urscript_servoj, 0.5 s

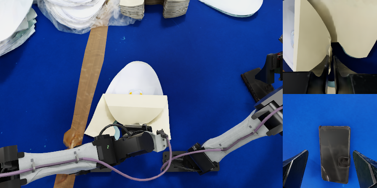R joints -53 128 111 -73 -36 -70, 314 -479 88, 46 37 -81, 35 -91 -21, 86. L joints -77 57 16 -11 -22 20, 122 0 34, 50 -47 -73, -86 -15 -49, 9. Camera 1 4 865, 28 -2 -96, 0 -100 2
servoj([-0.9209, 2.2387, 1.9385, -1.2812, -0.6298, -1.2230]) # right
rq_move(2) # right
servoj([-1.3421, 0.9884, 0.2778, -0.1956, -0.3852, 0.3483]) # left
rq_move(229) # left

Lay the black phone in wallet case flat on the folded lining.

servoj([-0.9555, 2.2761, 1.9568, -1.2988, -0.6357, -1.2702]) # right
rq_move(0) # right
rq_move(255) # left
